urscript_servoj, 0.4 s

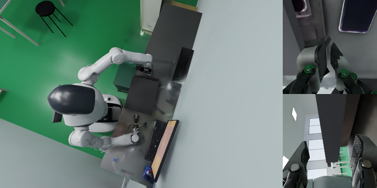R joints -61 -71 64 -53 21 -20 78, 390 -41 65, 2 100 -8, -2 -8 -100, 61. L joints -27 -56 76 -56 133 21 51, 491 463 141, 0 -1 -100, 23 97 -1, 0. Camera 447 -107 1373, -1 23 -97, 100 3 0
servoj([-1.0607, -1.2349, 1.1222, -0.9229, 0.3665, -0.3530, 1.3701]) # right
rq_move(126) # right
servoj([-0.4681, -0.9751, 1.3346, -0.9708, 2.3152, 0.3732, 0.8840]) # left
rq_move(255) # left

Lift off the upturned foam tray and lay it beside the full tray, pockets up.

servoj([-1.0447, -1.2073, 1.0544, -0.9227, 0.4288, -0.3665, 1.3370]) # right
rq_move(128) # right
servoj([-0.5088, -0.9518, 1.3478, -0.9568, 2.3202, 0.4015, 0.9211]) # left
